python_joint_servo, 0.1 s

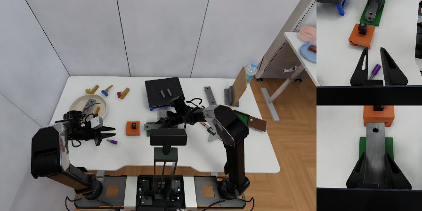R joints 38 117 -64 0 40 -43, 275 18 44, -4 79 -61, 100 5 1, 34. L joints 14 88 -38 30 -63 81, 218 228 99, 27 -84 -47, -95 -31 0, 25. Camera -133 22 853, 56 -1 -83, 0 -100 1
right.servo_j([0.663, 2.048, -1.113, -0.008, 0.700, -0.758])
right.gripper.move(0.034)
left.servo_j([0.249, 1.536, -0.661, 0.531, -1.107, 1.415])
left.gripper.move(0.025)

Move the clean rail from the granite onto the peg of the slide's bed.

right.servo_j([0.658, 2.069, -1.081, -0.040, 0.700, -0.759])
right.gripper.move(0.000)
left.gripper.move(0.026)
